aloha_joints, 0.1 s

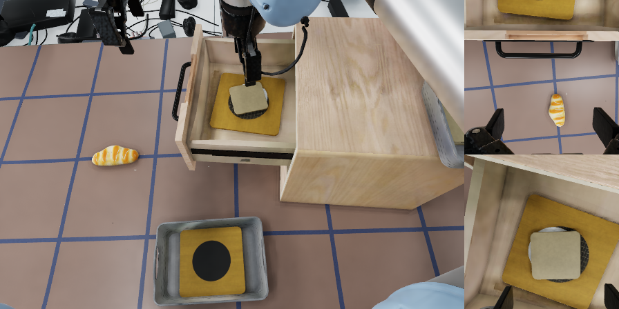R joints 109 -65 61 -87 -91 99, 596 -37 323, 0 0 -100, -98 -19 0, 88. L joints -97 -110 -55 -106 90 89, 598 161 424, 0 0 -100, -100 10 0, 88. Camera 175 -26 807, 42 4 -91, -2 -100 -5
[-1.694, -1.911, -0.956, -1.856, 1.562, 1.547, 0.99, 1.901, -1.135, 1.073, -1.513, -1.591, 1.726, 1.00]

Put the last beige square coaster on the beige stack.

[-1.694, -1.911, -0.956, -1.856, 1.562, 1.547, 1.00, 1.895, -1.134, 1.183, -1.626, -1.591, 1.720, 1.00]
